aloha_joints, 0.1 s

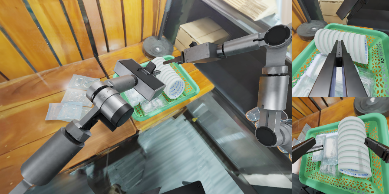R joints 156 -86 -86 -61 31 96 -2, 626 -196 154, 47 49 -73, 26 -87 -42, 92. L joints -134 -107 143 -65 -26 44 0, 605 -124 132, 48 -73 -50, -84 -55 -1, 0. Camera 286 68 559, 44 -23 -87, -26 -96 12
[-2.336, -1.867, 2.488, -1.135, -0.448, 0.769, 0.004, 0.00, 2.725, -1.500, -1.509, -1.063, 0.544, 1.681, -0.041, 1.00]

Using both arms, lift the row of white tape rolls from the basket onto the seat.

[-2.330, -1.854, 2.487, -1.128, -0.481, 0.754, 0.037, 0.00, 2.692, -1.510, -1.484, -1.077, 0.518, 1.658, -0.041, 1.00]
